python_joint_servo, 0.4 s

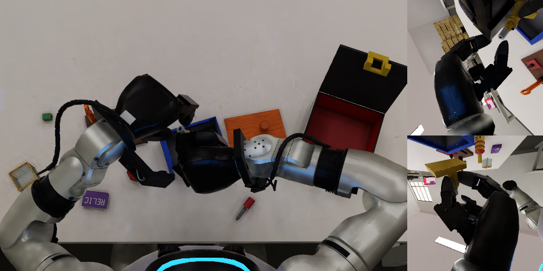R joints -62 -58 81 -25 -89 -13 -23, 263 6 105, 79 35 -51, -54 79 -30, 11, tips 6 76 128, 5 95 125, -40 44 61. L joints -29 44 -25 -30 26 7 -32, 281 35 153, 11 -27 -96, -53 80 -29, 20, tips -2 -73 130, -2 -97 132, -41 -42 56. Camera 0 -15 874, 34 0 -94, -2 -100 -1
right.servo_j([-1.074, -1.020, 1.413, -0.434, -1.550, -0.224, -0.399])
right.gripper.move(0.011)
right.move_thumb(0.006, 0.076, 0.128)
right.move_index(0.005, 0.095, 0.125)
right.move_middle(-0.040, 0.044, 0.061)
left.servo_j([-0.502, 0.769, -0.445, -0.527, 0.458, 0.119, -0.565])
left.gripper.move(0.020)
left.move_thumb(-0.002, -0.073, 0.130)
left.move_index(-0.002, -0.097, 0.132)
left.move_middle(-0.041, -0.042, 0.056)

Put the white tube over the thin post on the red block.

right.gripper.move(0.000)
right.move_index(0.005, 0.096, 0.125)
left.servo_j([-0.476, 0.751, -0.489, -0.493, 0.500, 0.087, -0.519])
left.gripper.move(0.027)
left.move_index(-0.002, -0.096, 0.131)
